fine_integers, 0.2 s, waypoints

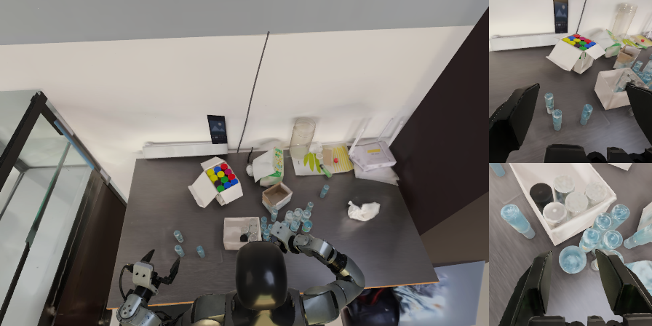R 246 -58 117, 38 59 -71, 84 -54 0, 40. L 152 286 262, 91 -33 -26, -33 -94 6, 82. Camera -84 49 1092, 57 -1 -82, -3 -100 0
24621,-5811,11747,-22936,-12537,-9402,3995,15200,28631,26197,22874,-3286,17328,8180

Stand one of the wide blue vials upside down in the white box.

24766,-5576,9878,-22934,-12547,-9414,3885,16055,27112,25903,22181,-3939,16915,7884
